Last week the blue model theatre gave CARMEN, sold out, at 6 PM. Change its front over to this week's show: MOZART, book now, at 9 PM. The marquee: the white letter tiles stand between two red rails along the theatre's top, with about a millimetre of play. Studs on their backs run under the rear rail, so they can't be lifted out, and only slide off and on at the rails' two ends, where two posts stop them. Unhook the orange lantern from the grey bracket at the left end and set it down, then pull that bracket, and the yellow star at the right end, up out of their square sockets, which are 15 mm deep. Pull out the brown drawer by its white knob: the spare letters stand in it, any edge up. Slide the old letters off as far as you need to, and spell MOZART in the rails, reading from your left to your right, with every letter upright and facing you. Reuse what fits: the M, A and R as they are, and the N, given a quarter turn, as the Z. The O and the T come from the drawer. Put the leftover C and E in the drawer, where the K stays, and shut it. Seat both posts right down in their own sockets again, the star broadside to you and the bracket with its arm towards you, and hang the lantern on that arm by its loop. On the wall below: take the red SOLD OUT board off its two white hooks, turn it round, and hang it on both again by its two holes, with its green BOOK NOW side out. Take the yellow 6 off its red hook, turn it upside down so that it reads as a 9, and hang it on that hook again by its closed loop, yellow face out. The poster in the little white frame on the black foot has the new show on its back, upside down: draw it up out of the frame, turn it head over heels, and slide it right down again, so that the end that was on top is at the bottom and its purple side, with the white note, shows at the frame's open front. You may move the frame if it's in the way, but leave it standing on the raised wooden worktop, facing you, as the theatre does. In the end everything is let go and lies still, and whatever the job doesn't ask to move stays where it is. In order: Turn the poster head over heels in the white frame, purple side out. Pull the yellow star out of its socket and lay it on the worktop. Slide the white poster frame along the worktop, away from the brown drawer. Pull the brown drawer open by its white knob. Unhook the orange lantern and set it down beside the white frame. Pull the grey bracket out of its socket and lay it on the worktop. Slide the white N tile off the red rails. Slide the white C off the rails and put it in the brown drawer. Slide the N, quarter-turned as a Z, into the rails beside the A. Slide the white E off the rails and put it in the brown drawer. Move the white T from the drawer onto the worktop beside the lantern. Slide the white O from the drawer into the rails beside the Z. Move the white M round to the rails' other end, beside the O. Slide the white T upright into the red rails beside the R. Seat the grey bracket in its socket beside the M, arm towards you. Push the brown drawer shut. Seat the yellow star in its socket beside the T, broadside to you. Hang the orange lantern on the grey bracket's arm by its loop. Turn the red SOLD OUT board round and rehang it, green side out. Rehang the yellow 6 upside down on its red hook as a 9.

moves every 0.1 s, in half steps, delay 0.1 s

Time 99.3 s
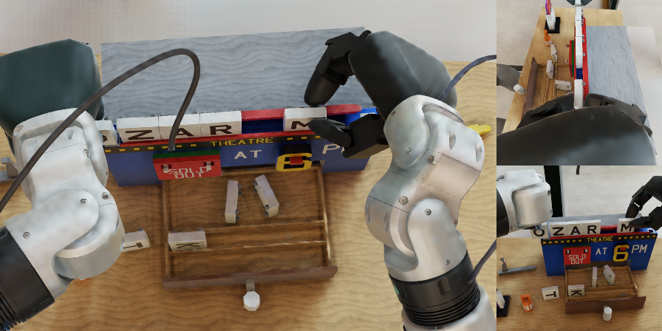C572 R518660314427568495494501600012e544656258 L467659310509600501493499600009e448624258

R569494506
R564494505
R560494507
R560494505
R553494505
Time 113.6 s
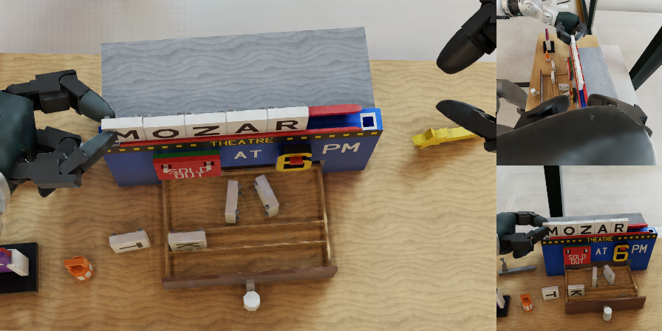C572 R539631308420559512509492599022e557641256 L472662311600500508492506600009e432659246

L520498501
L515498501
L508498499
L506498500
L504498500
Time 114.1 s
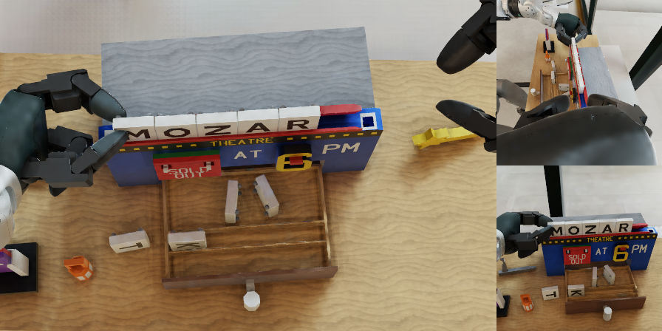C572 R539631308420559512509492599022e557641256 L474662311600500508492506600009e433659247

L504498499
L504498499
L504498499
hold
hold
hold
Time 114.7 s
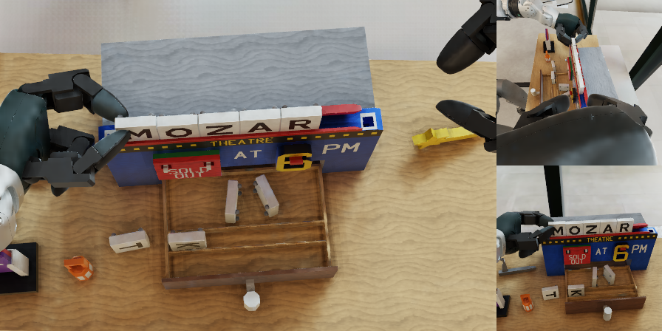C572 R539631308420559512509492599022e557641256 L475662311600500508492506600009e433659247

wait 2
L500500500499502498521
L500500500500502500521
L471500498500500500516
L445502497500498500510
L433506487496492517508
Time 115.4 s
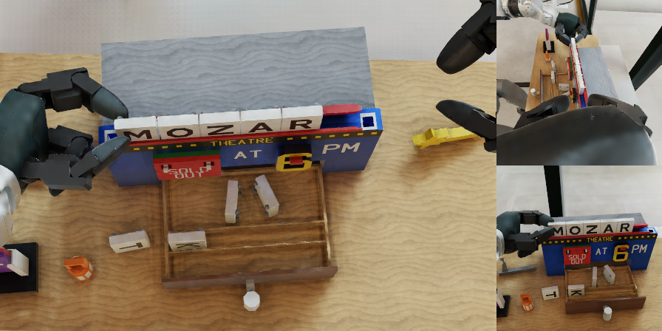C572 R539631308420559512509492599022e557641256 L473662311600500507493505600018e432658246

L439506476492488529506
L463522454486484557505
L485538439479482574505
L513558433480486587505
L528576433480490591505
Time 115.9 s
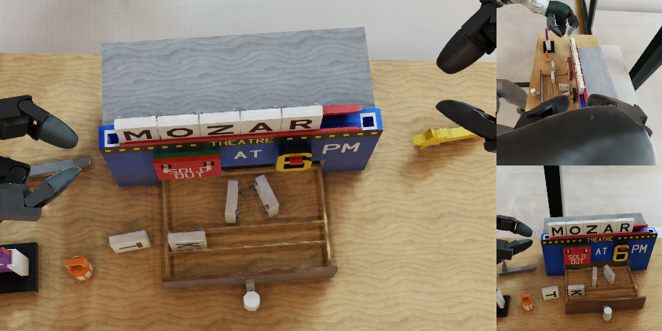C572 R539631308420559512509492599022e557641256 L463664305595529515482507598020e425652240

L533578447485496589500
L526576456486500587500
L511568468487502582500
L499562475488504580500
L486546486490504564500
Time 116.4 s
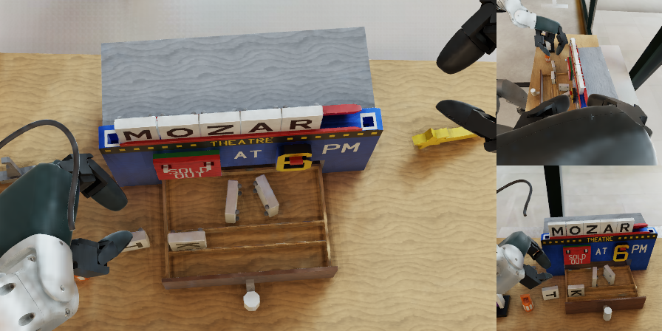C572 R539631308420559512509492599022e557641256 L472677293555583510479501598021e432651249

L479536491490502547500
L481526495493502531500
L488522496494502524500
L493514498497500514500
L493510498497498508500
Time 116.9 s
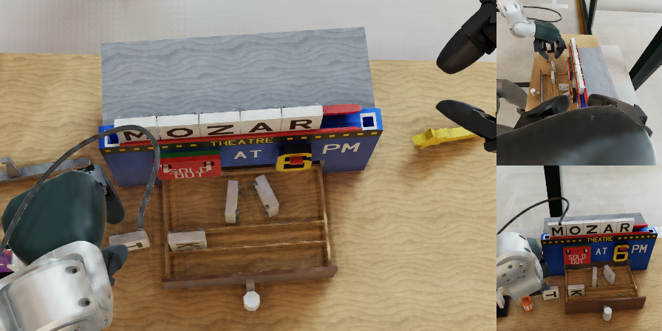C572 R539631308420559512509492599022e557641256 L470682292530595506483499599021e437648254

L494506500
L494504502
L494504502
L495502504
L495502504
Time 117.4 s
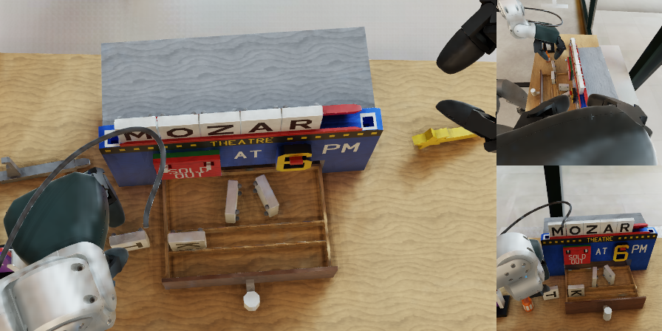C572 R539631308420559512509492599022e557641256 L470683291529596504483501599021e438647255

L496502501
hold
hold
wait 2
L505516502
L510532503
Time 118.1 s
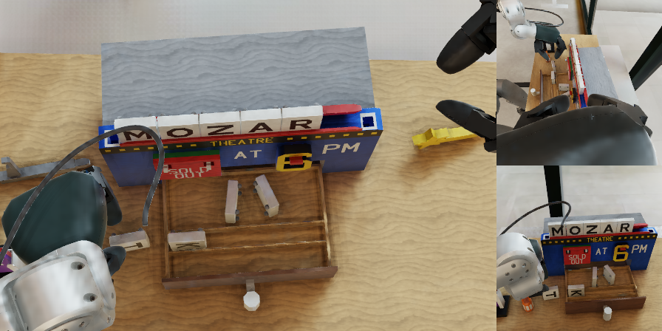C572 R539631308420559512509492599022e557641256 L470683292528596505482500598021e438648255

L514544503
L512544504
L508528505e506500504
L503512503e501490504
L502504499
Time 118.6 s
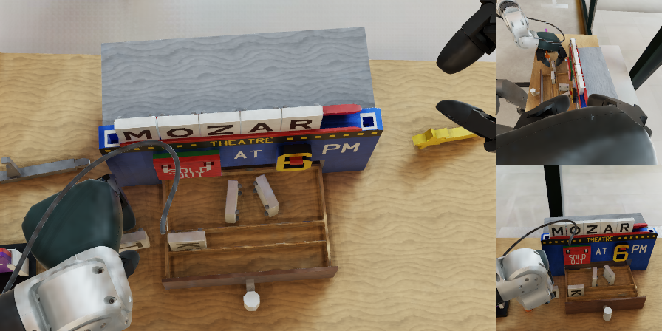C572 R539631308420559512509492599022e557641256 L472691293527596505482500598021e440651255

L503504497
hold
hold
hold
hold
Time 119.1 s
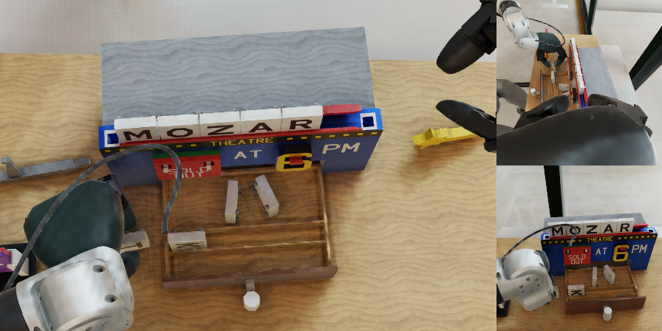C572 R539631308420559512509492599023e557641256 L472691292528596505482500598021e440650255

hold
L500500500502498499478
L500500500502498499478
L500500500500500500485
L500500500500500500495e498490501
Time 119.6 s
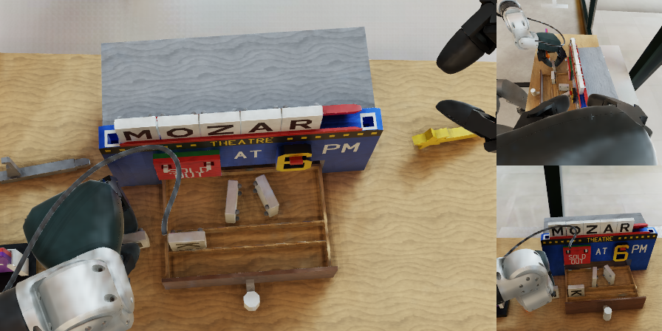C572 R539631308420559512509492599023e557641256 L472691292528596505482500598009e440650255

L500500500500500500495
L499502498500500500495
hold
hold
hold
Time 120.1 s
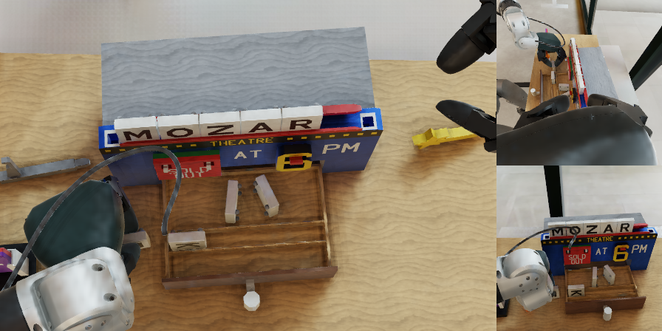C572 R539631308420559512509492599023e557642256 L472691292528596505482500598009e440649256

R487506494500492511500 L499488498
R475512490500484522500 L500474500
R454518481499474537500 L502454493
R441518476499468543500 L503442486
R445514474501470540500 L515430479501500487495e490442497
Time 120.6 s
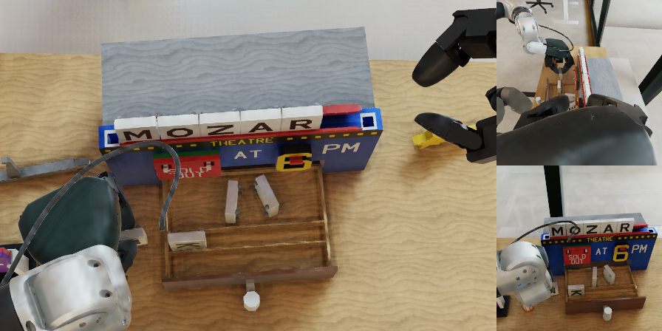C572 R534635306412547502499495600023e556646256 L472687292527596506482499598009e439646256

R456506476500478534500 L530420478502502478495e489430494
R477498485501488519500 L566410494508504448495
R491496493501496508500 L598408509508508422495
R499496496 L612390530516508408495
R499498498 L609382539521506410495
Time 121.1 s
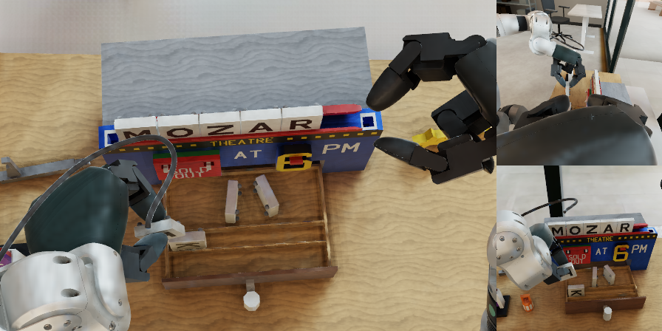C572 R527636303405531491488494599023e554652256 L484668291556582509484500599009e438638255

L605386539520506413495
L598390537521504415495
L589394536518504420495
L584396534518504424495
L553426527514500447495
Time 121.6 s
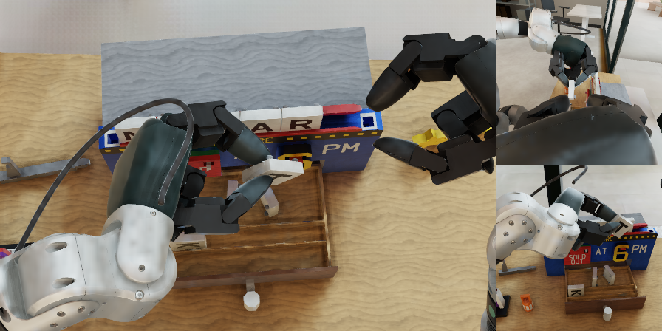C572 R527636303405531491489494599023e554652256 L507647297593533512488497599009e443641259

L524454518509498469495
L504478509506498487495
L501486504502500495495e507510502
L501492502
L501492502
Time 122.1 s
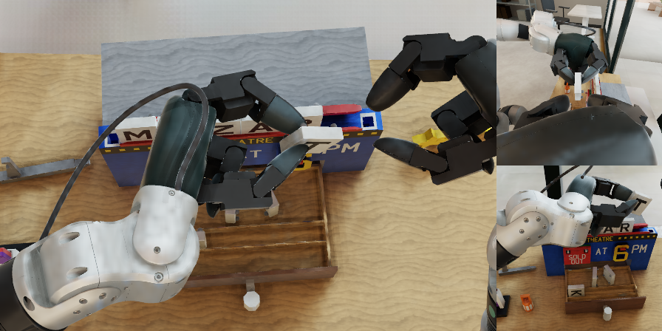C572 R527636302405531491489494599023e554652256 L512641300598516513487495599009e447644260

L499492503
L501494502
L500494500
L500494500
hold
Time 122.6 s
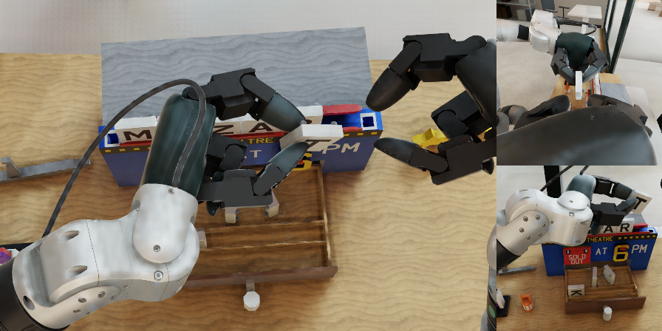C572 R527636302405531491489494599023e553653256 L511640301598515514487495599009e448645261

hold
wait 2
R480506497500498500500
R460514496497496499500
R449518496
R454518496
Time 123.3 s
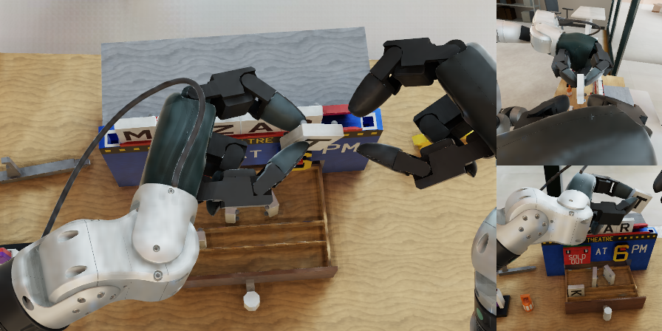C572 R523637302405530488486495599023e552654256 L511640301598515514487494599009e448644261

R471512498
R487506501
hold
hold
hold
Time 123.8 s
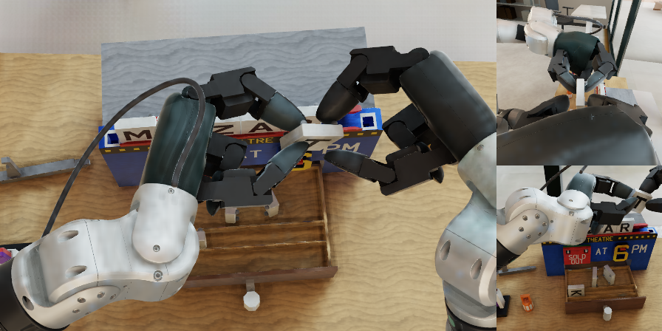C572 R518639301406530488486495599023e550655257 L511640301598515514487494599009e448644261

hold
hold
R500498500500500500476
R500498500500500500476
R500500500500500500484
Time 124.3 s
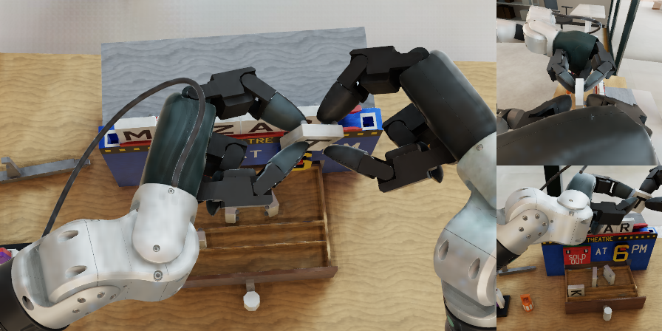C572 R518639301406531489486495599018e550655257 L511640301598515514487494599009e448644261

R500498500500500500491
R500498500500500500491
R500498500500500500491
L498502501500498500527
L498502501500500500527
L471496496500500500520
L444492489500502500514
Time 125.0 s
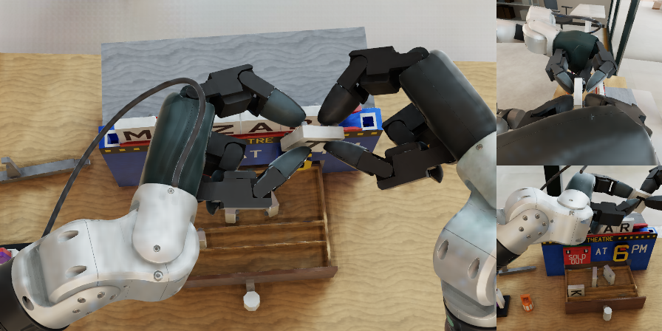C572 R518639301406531489487495599012e550655257 L511639301598515515486494599019e446644260

L389510496498500516510
L355530502495502532507
R531522520501506485491 L343558516491498544506
R561542541499510468491 L359574522491498549505
R615578571500516444491 L375590525489498549505
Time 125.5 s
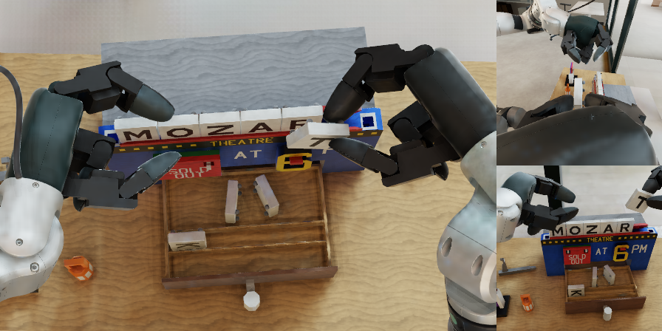C572 R521641303407535491489496599012e550654256 L483644302593533517485493599026e431641250

R648602589497520432491 L373596527488494547500
R604586565499510442491 L377596526488494546500
R543564533498496460491 L376598524488492546500
R486540508499492481491 L374600519486492548500e494520490
R467526498500494494491 L373600515486492548500
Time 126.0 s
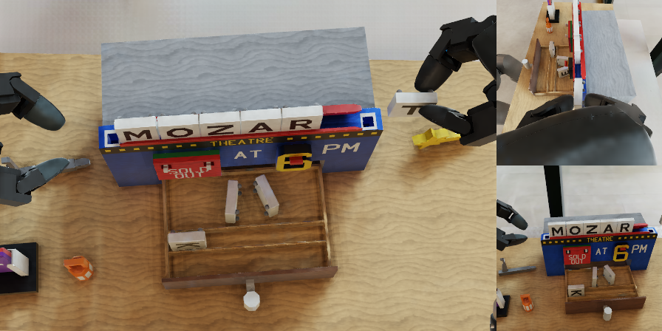C572 R541656315425566498497500600012e555650255 L460661307579560515483496599027e426640243

R471512496 L376590512488494546500
R487504499 L383582507489496543500
L418558499491498531500
L451536495493498520500
L479516495497500508500
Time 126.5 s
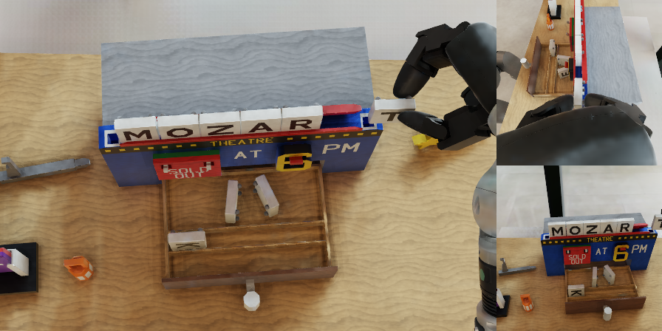C572 R537659315427568495494501600012e554652256 L436679310557581513480498598027e426645243

L488510496
L492508497
L494508496
L496508495
L496506495
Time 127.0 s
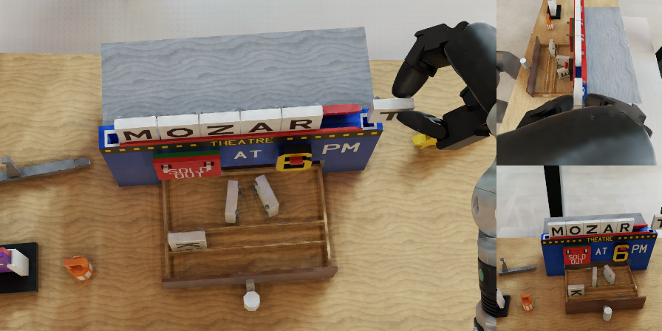C572 R537659315427568496494500600012e554652256 L434681310554583512481498598027e426645243

L494504496
L495504498
hold
hold
hold
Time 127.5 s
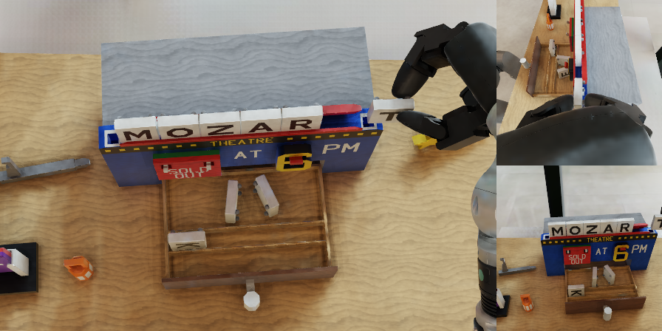C572 R537659315427568496494500600012e554652256 L434681309554583511480499598027e426645243

hold
R498504501496492501491
R494508502493486503491
R488506502493488503491
R483502500497492503491
R482500498
R481498496
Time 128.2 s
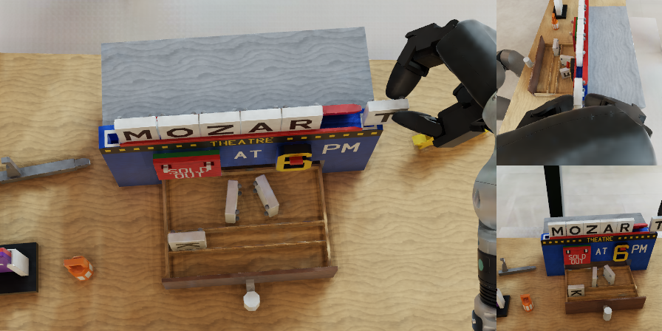C572 R536661316427567490489503599012e553651256 L434681309554583511480499598027e426645243

R481498496
R484500498
R482500498
R482498498
R484498498
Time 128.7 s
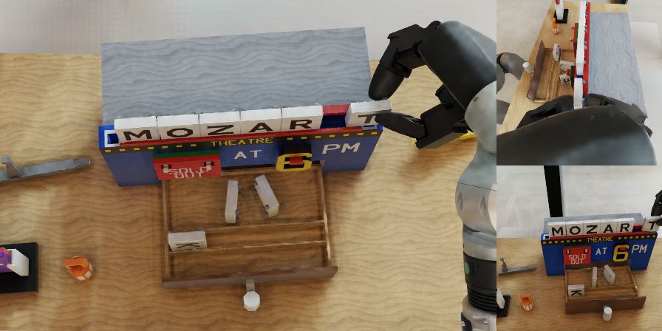C572 R532661315426566489488503599012e551652257 L434681309554583511480499598027e426645243

R484498498
R482498498
R485498499
R485500499
R485498499
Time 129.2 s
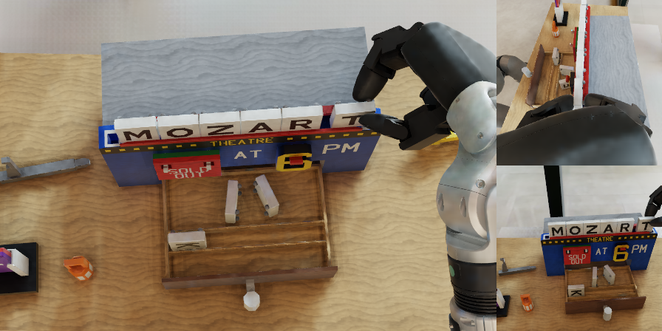C572 R528661315426566489488503599012e550653257 L434681309554583511480499598027e426645243

R482498498
R489498500
R494498500
hold
hold
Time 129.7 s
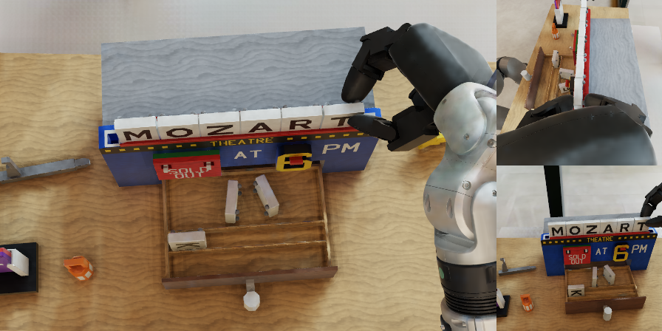C572 R526661315426566489488503599012e549653257 L434681309554583511480499598027e426645243

L510516503
L521532505
L528544506
L528546506
L528546506
L526546507
